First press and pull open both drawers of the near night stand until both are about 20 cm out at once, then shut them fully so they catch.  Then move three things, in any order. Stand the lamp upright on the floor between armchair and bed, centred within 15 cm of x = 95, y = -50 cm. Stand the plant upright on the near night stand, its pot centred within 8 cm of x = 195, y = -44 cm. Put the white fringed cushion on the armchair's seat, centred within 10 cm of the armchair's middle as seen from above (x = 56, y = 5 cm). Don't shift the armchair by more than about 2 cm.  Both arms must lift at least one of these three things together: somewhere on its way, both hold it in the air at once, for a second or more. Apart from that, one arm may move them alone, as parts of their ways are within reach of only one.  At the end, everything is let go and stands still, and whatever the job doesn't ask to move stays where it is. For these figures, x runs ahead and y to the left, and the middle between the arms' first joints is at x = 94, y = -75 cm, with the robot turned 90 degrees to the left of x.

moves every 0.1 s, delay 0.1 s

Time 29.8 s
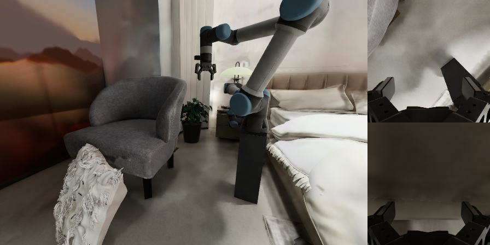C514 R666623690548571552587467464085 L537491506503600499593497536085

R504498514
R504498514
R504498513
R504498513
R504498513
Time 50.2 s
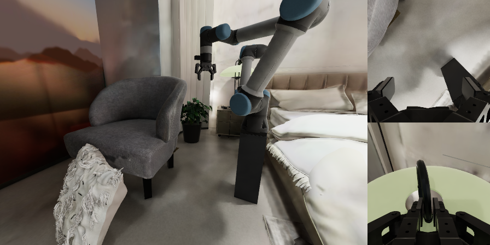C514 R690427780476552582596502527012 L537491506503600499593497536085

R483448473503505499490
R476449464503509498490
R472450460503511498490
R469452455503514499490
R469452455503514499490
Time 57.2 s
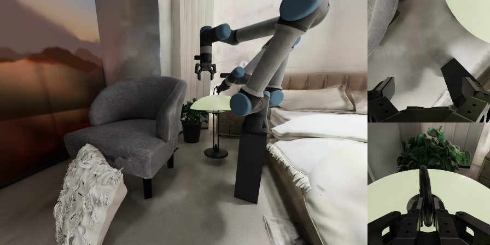C514 R578512587472551581594499533012 L537491506503600499593497536085

R499494501
R499494501
R499495501
R499496501
R499497500
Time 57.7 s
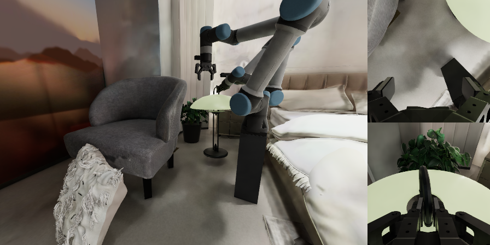C514 R578511587472550582594499533012 L537491506503600499593497536085

R500498500
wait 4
L499498507
L498495527499499498500
L498490556497498497500
L501489586495497495500
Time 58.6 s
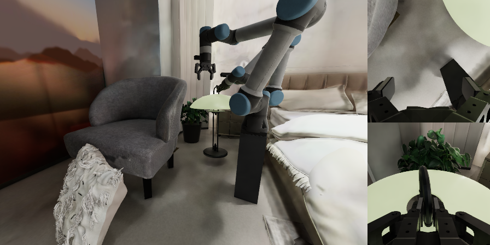C514 R578510587472550582594500533012 L537490512504600498593497536085

L509491609494496495500
L521497626493495495500
L536505634491495496500
L550514632490495497500
L560521621490496499500
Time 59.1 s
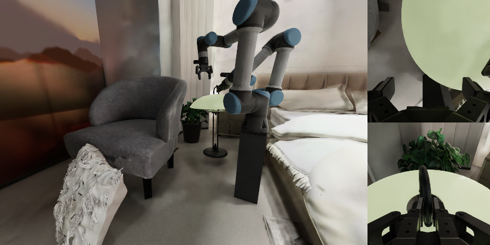C514 R578510587472550582594500533012 L546488563511599488590495543085

L563525602491496500500
L556523578493497500500
L538517548496498500500
L518508521
L505502505
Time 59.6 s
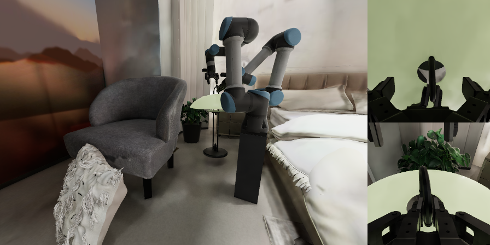C514 R578510587472550582594500533012 L569497600512597478588500548085

hold
hold
hold
L501505499500500500466
L501510498499500500466
L502512497499500500468
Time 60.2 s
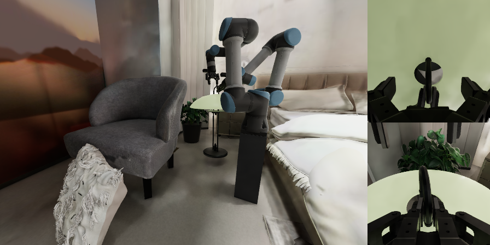C514 R578510587472550582594500533012 L570498600512597477588500548075

L502510498500500500483
L502510498
L501509498
L501506497
L501505497500500500483
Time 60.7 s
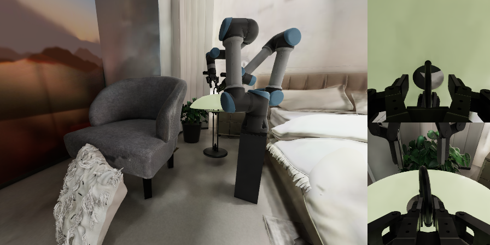C514 R578510587472550582594500533012 L570503600512597477588500548051

L501505498500500500483
L501505498500500500485
L501505498
L501505498
L501504498
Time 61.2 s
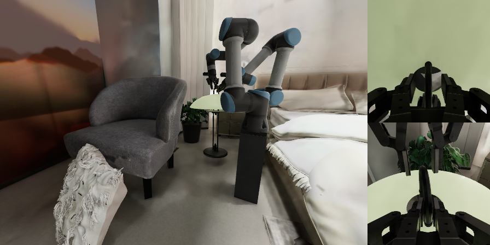C514 R578510587472550582594500533012 L571505599512596477588500548034

L501503498
L501503498
L501503499
L501502499
L501502499
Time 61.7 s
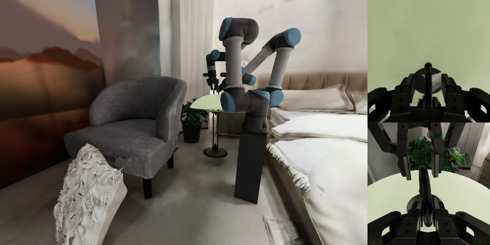C514 R578510587472550582594500533012 L571507599512596477588500548034

L501502498
L501503498
L501502498
L501502499
L501502499
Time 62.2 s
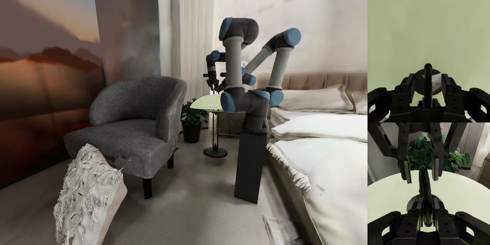C514 R578510587472550582594500533012 L571508598512596477588500548034

L501502499
L501502498
L501502498
L501501499501500500466
L500500499501500500466
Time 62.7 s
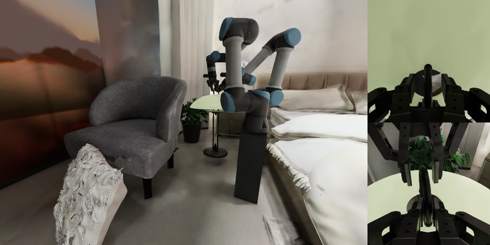C514 R578510587472550582594500533012 L571509598512596477588500548034

L500499499500500500469
L500499499500500500483
L501499499500500500488
L501499499500500500488
L501499499500500500488
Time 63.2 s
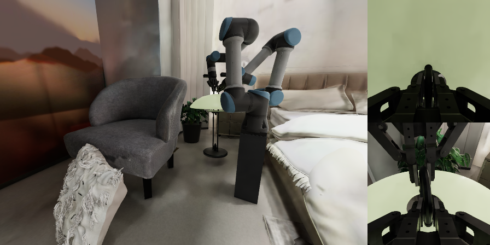C514 R578510587472550582595500533012 L571510598512597477588500548011

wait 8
R499503498 L500502497
R499505496 L500504495
R498509493 L499508492
R497511491 L498510490
R496512490 L497511489
R497512490 L497510489
R497511491 L498510490
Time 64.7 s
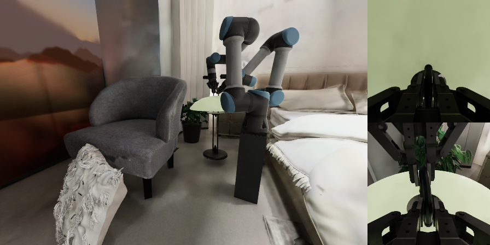C514 R577514584472550582595500533012 L570514595512597477588500548011

R497510491 L498509490
R497509492 L498508491
R497508493 L498507492
R498508494 L498507493
R498506495 L499505494
